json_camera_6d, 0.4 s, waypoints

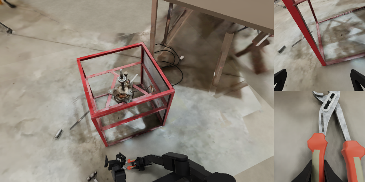R -29 643 1398, -71 51 48, -20 -80 56, 17. L -169 462 1184, -35 -51 79, 92 -2 39, 99. Camera 1536, 0 -57 -82
{"right": {"position": [-0.029, 0.643, 1.398], "rotation": [-0.672, -0.308, -0.674, -0.196, -0.803, 0.563], "gripper": 0.017}, "left": {"position": [-0.169, 0.462, 1.184], "rotation": [0.183, -0.861, -0.475, 0.919, -0.022, 0.394], "gripper": 0.099}}

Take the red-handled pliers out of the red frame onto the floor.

{"right": {"position": [-0.028, 0.647, 1.397], "rotation": [-0.677, -0.310, -0.668, -0.189, -0.803, 0.565], "gripper": 0.000}, "left": {"position": [-0.169, 0.462, 1.184], "rotation": [0.183, -0.861, -0.475, 0.919, -0.023, 0.394], "gripper": 0.099}}
